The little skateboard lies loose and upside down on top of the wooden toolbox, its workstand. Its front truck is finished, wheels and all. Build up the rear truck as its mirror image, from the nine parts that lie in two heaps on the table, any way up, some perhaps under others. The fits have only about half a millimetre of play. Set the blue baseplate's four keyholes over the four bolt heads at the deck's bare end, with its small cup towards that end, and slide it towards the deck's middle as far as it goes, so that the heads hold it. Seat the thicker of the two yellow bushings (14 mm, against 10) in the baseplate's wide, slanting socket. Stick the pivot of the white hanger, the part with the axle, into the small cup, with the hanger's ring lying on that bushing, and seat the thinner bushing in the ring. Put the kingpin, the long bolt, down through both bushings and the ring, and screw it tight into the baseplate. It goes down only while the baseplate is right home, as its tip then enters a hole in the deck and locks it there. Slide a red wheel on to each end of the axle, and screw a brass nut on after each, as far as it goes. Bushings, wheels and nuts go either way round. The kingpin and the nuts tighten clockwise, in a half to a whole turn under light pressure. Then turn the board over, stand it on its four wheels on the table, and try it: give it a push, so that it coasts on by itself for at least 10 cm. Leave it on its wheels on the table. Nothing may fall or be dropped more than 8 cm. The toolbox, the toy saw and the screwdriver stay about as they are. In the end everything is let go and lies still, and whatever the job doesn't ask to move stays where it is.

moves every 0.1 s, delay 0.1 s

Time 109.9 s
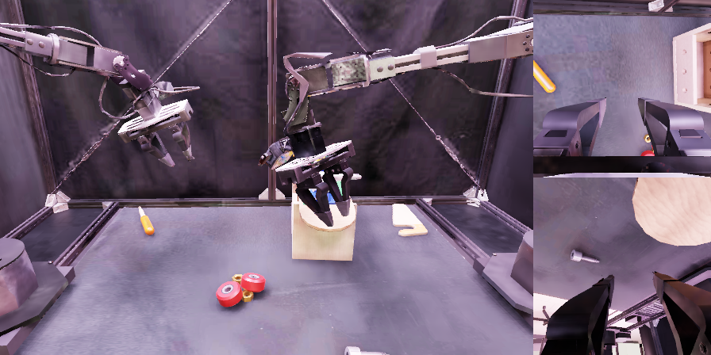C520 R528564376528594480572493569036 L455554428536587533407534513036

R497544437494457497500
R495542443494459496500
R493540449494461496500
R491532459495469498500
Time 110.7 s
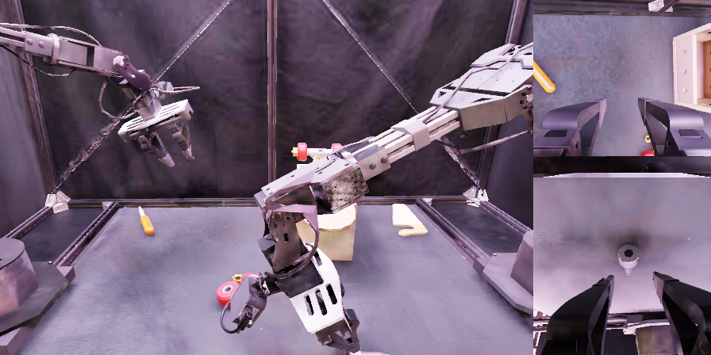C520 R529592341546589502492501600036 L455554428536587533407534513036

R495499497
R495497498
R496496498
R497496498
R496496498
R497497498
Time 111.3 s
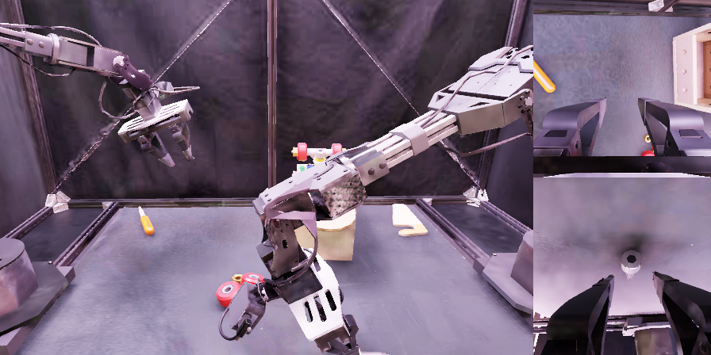C520 R528593341546589503491501600036 L455554428536587533407534513036

R498498498
R499498499
R499498499
hold
R499498500
hold
R501501501
R503503501500500501500
R507508502
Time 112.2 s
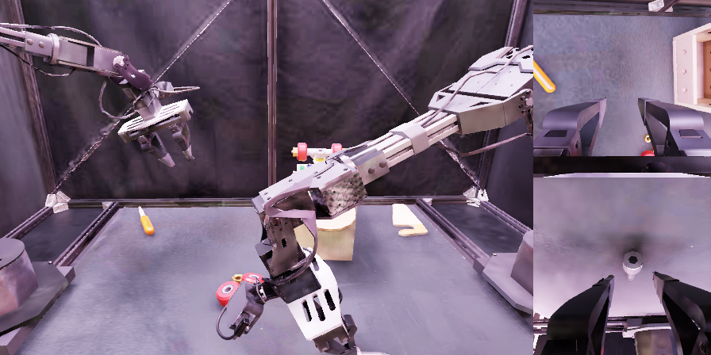C520 R527593341544590503491502600036 L455554428536587533407534513036

R510511502500500501500
R510512502
R509512502
R507509501
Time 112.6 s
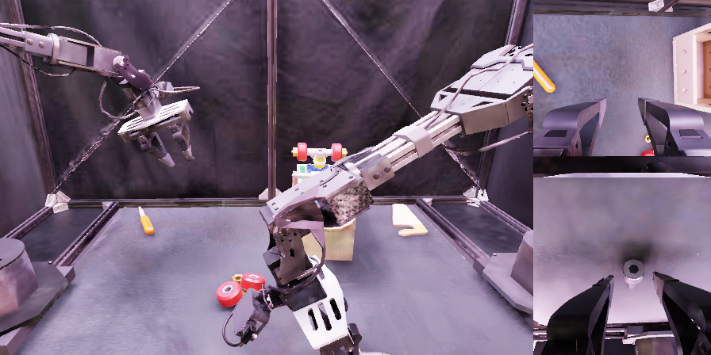C520 R529597341543590502491502600036 L455554428536587533407534513036

R506505501
R505502500
R504501501
R504501501
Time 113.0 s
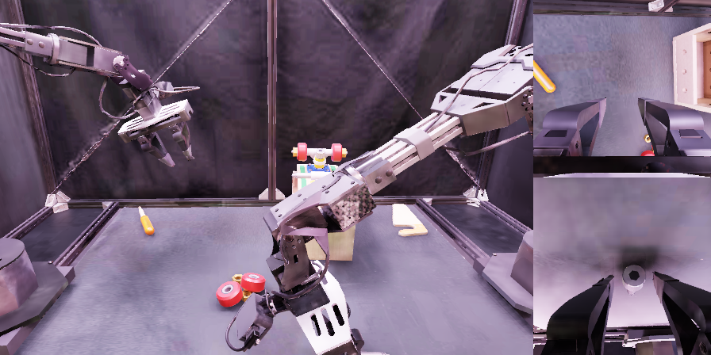C520 R530599341543590502491502600036 L455554428536587533407534513036

R504500501
R504500501
R502499501
R501499500500500500464
R501500500500500500464
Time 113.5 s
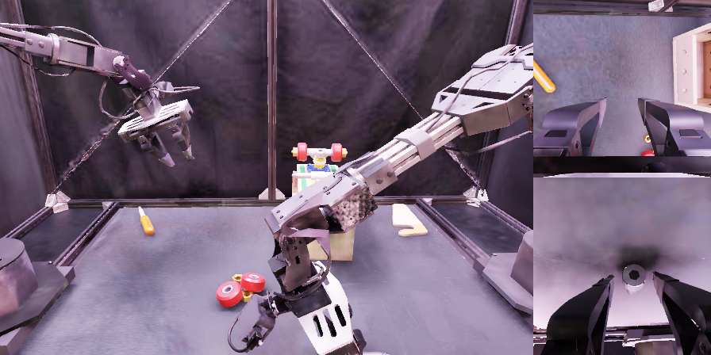C520 R531599341543590502491502600029 L455554428536587533407534513036

R501500500500500500479
R500500500500500500480
R500500500500500500480
R500500500500500500480
R500498500
R499497500
R498491500
R499484500
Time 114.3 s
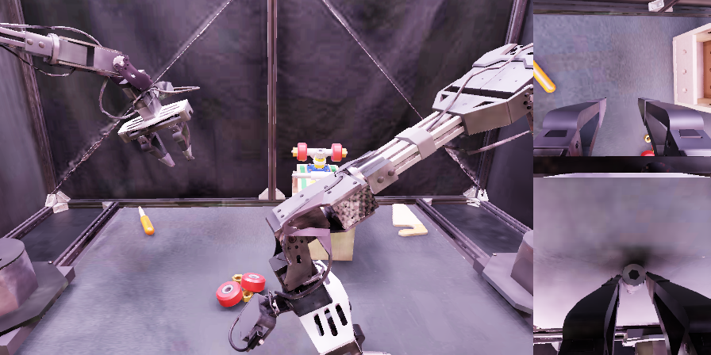C520 R531599341543590503491502600021 L455554428536587533407534513036

R497475500
R496470499
R496474500
R496480499
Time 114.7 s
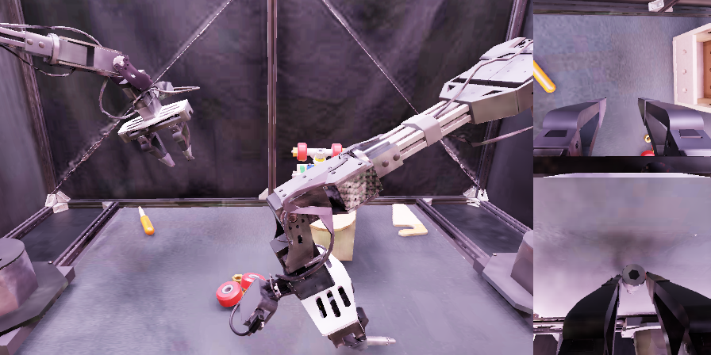C520 R531591341544590503490502600021 L455554428536587533407534513036

R496489499
R496494499
R497496499
R496497499
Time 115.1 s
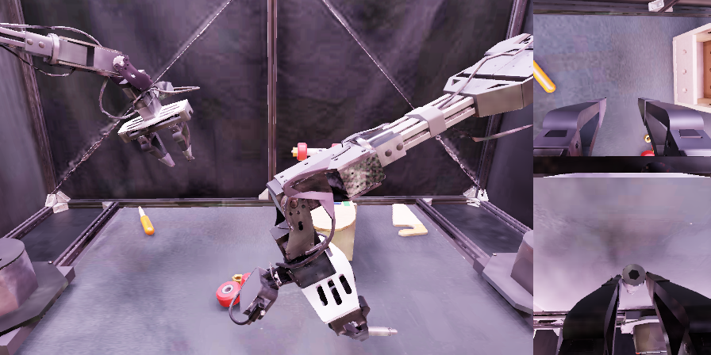C520 R531588341544590503490502599021 L455554428536587533407534513036

R497497499
R497497499
R497498499
R498499499
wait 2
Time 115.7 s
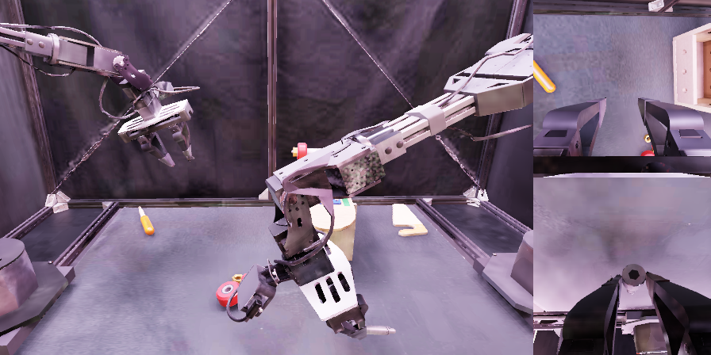C520 R531587341543590502490502600021 L455554428536587533407534513036

hold
R499495506503505502490 L502498500495497498500
R498489510506508504490 L504496500490494496500
R496475524513516508490 L509494501477485492500
R496465537518522510490 L514494502467478489500
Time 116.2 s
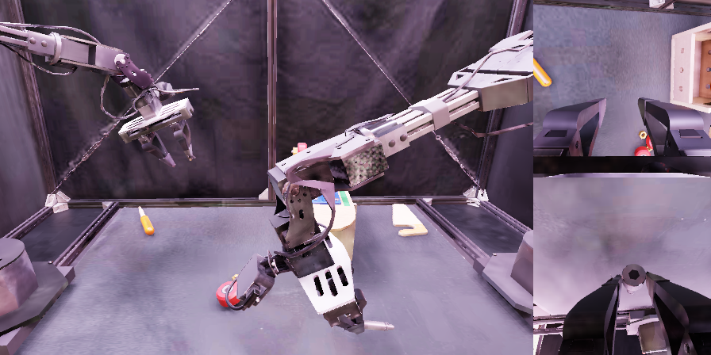C520 R530585342541591503495499600021 L456554427537588529407536509036

R498457551521527512490 L520497502458472488500
R499452561522529513490 L526499502453469487500
R503451567522530513490 L531502502450468488500
R506452568522529514490 L534504502449468489500
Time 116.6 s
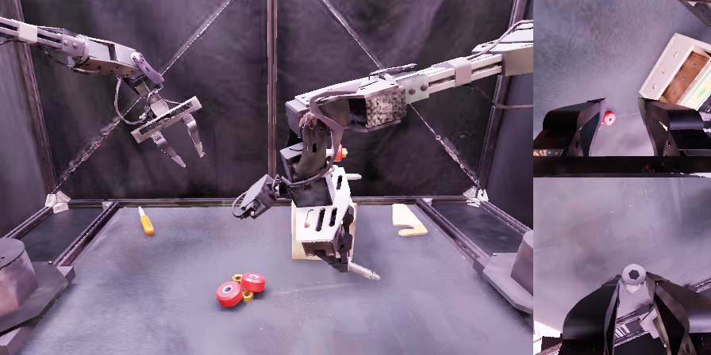C520 R527568358527595516532476592021 L463554429547588497422540453036

R509455570521529515490 L537506502449469491500
R510457570521529515490 L538507503449469492500
R511460573521531516490 L540507503448469493500
R512463575521532517490 L541507503448469494500
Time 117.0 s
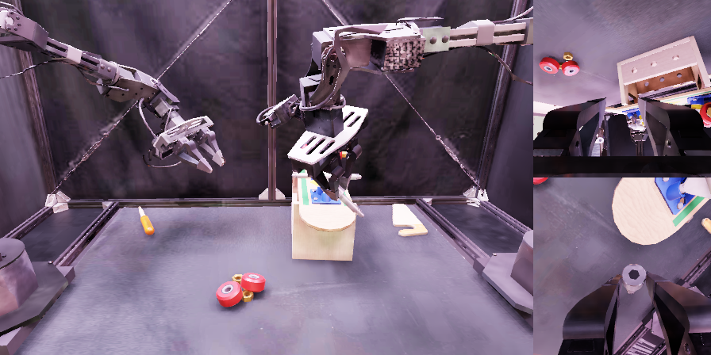C520 R528551380515594531568468566021 L475559430564570469454503412036

R511471575522532520490 L542508502447469494500
R510477575523533521490 L542509502447470495500
R506490567522531521490 L542509501446471494500
R504499561521530521490 L542510499445472494500
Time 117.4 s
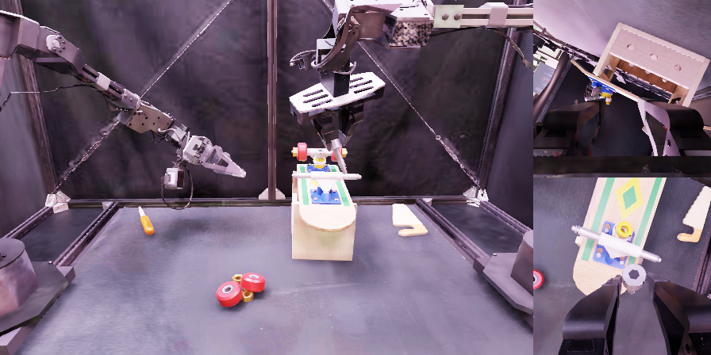C520 R530539405506587549595480525021 L489564433583542462487448415036

R501512545517522516490 L541509499444472494500
R500519534513516511490 L540507499444471493500
R499520519508508505490 L536506500449474493500
R500518511504504500490 L533504500455477492500
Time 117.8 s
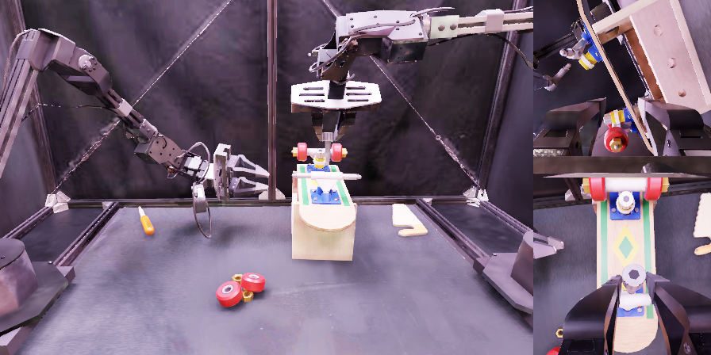C520 R529539418502578562600501496021 L503569433596513476503407463036

R501515507502502497490 L524501500469484494500
R501512506502501496490 L516498500481490496500
R501511507502500496490 L506497500490495497500
R501511506501500496490 L502496501494497498500
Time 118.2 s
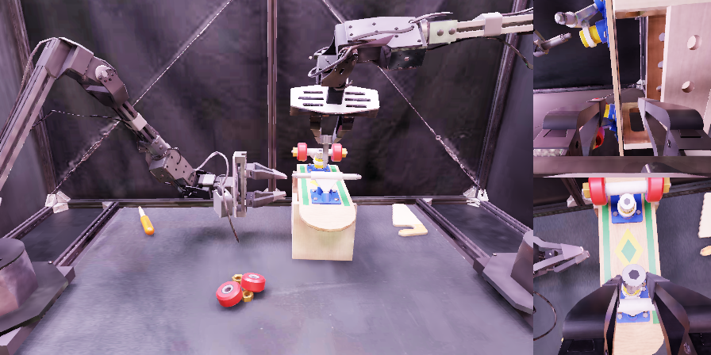C520 R529541419501577564600503494021 L512570433600501491501400493036

R502511506501500496490 L499496500496498498500
R502512506501501496490 L499496499497499499500
R502508505501500497490 L499497497
R501505503 L499496497
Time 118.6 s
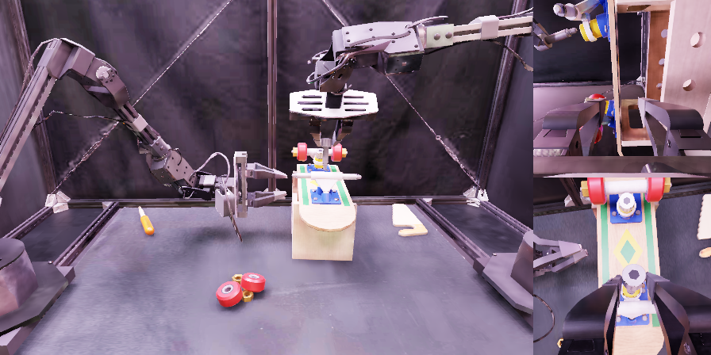C520 R529542420503577564600501494021 L512570434600500494500400496036

R501502502 L499495497
R500502501 L500495498
R500501501 L500495499
L500495499
